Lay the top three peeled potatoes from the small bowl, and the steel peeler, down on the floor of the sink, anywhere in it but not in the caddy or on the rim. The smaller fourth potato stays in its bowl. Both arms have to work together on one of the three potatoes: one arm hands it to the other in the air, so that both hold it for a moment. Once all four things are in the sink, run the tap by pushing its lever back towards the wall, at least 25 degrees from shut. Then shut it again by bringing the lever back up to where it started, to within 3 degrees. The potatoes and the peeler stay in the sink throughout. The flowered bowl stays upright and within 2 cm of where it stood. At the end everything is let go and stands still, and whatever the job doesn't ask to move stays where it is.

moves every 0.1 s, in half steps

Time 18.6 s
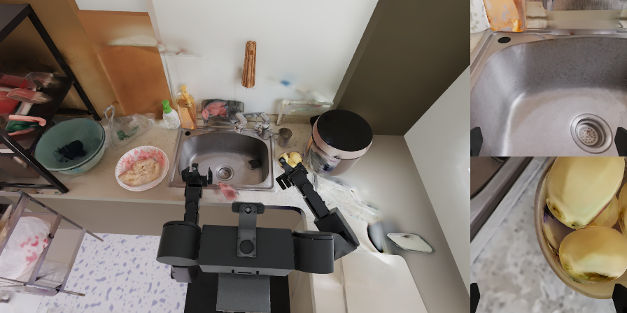C557 R572779406502584554582468547099e621760322 L459773412504534594600501496099e444787297

R507472511498502501462 L535496496505514504495
R513444521494504505462 L570492490509528505495
R524404545500508508476 L610492484512542508500
R535388555500512508500e553392573 L625492480514548509500
R544406553496514507500e565368568 L633494476514552509500
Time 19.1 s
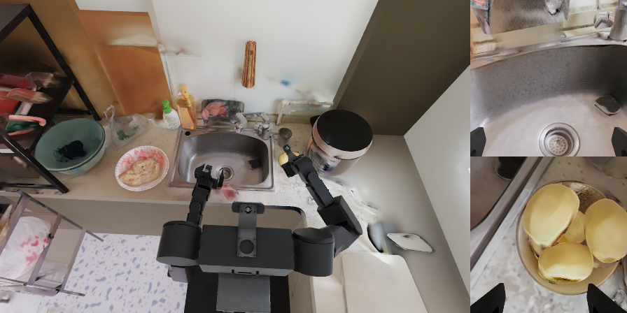C557 R574762412497587549587478545061e625750332 L481770410530524592594509467094e441786299

R564424551494512494500 L632492478516552509500
R545456543491512501500 L614494483514546509500
R529474536491510503500 L601494491512540508500
R523488522495506503500e516450515 L577498494508530507500
R522494511 L562500496506524506500
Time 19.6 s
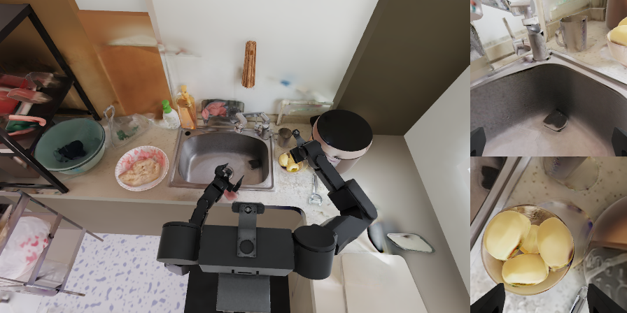C557 R581752420498589546590482540061e631732340 L506767406559517579577520439094e438785307

R518504497497504495500 L534502498503514503500
R506504500e506486502 L510506501
R504502501e506486502 L499506502
R508498500 L501506502
R508498500 L501504502
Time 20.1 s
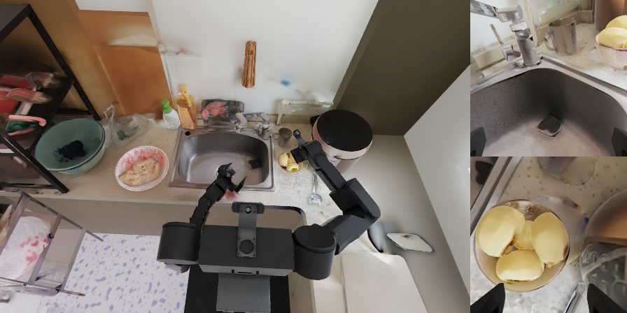C557 R582752420500589545590481539061e633729340 L509767406562517577574521436094e437785309

L502504501
hold
hold
hold
hold
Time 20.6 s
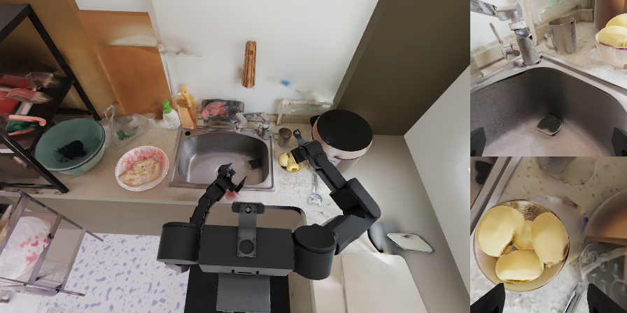C557 R582752420500589545590481539061e633729340 L509767406562517577574521436094e437785309

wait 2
R503532518
R505562537
R504586541e485504521
R492594539493500502500e480506525
R483584528492496500500
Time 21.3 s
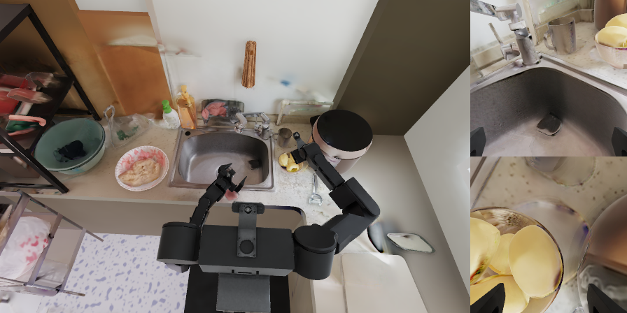C557 R586767428501589545590480538061e632729342 L509767406562517577574521436094e437785309

R484558533
R480542525
R478540516
R481530507
R483520501e491504510
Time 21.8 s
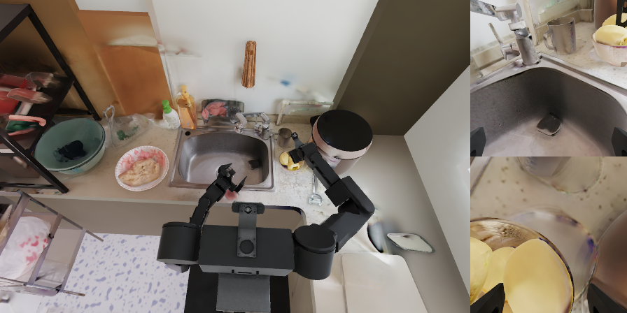C557 R586773432501589545590480538061e629731345 L509767406562517577574521436094e437785309

R484512499e494500506
R484510499
R486500504
R486498504
R487500502
R487500502
